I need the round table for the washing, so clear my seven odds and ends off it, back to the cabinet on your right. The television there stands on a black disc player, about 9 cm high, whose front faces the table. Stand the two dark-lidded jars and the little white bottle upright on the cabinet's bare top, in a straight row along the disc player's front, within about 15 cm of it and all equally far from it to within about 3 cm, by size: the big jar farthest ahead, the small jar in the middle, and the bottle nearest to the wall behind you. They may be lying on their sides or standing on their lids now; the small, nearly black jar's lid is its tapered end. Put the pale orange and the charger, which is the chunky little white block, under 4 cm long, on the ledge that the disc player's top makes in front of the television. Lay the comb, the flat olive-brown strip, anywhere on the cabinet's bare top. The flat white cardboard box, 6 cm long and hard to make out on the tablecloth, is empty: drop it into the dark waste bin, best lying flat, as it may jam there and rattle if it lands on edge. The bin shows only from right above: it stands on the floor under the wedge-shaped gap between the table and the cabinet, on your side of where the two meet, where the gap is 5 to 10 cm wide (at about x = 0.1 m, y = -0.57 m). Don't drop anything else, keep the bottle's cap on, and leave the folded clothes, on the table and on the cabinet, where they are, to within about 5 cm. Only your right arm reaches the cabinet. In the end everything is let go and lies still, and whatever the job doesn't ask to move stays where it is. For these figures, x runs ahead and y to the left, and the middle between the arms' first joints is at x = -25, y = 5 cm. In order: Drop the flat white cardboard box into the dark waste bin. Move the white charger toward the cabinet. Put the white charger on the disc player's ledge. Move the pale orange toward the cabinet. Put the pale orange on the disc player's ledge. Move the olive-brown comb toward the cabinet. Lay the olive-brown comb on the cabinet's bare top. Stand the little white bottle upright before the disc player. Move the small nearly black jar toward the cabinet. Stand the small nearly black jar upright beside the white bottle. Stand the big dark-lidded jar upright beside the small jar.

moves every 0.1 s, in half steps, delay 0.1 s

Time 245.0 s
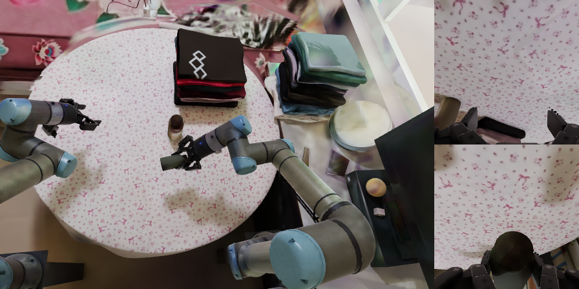C563 R510743343433571478530499405053 L427745386544576548427499569087

R564386518
R564392518
R562406518
R560414519
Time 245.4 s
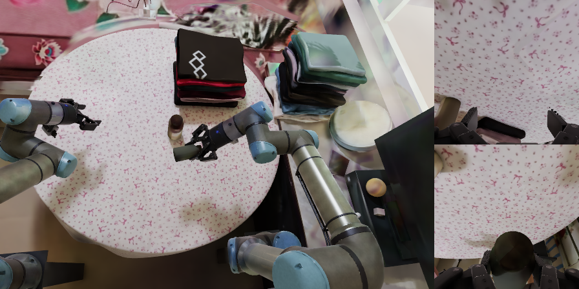C563 R521723346433571478530499405053 L427745386544576548427499569087

R556426518
R553430516
R533456511
R515478505
